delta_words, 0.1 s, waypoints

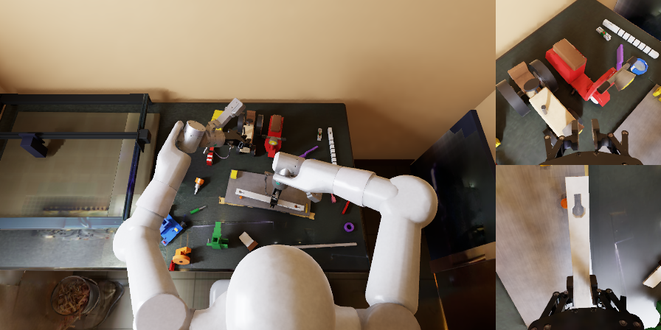R 89 1127 386, -11 99 -9, -23 -11 -97, 20. L -11 1029 582, 63 68 37, 63 -18 -75, 17. Camera 1191, 0 91 42, 100 0 0

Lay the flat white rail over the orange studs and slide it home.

R right 2 down 12 away 2 tipaway 3 ccw 3 tipright 3 close 20 L right 0 tipaway 0 open 1
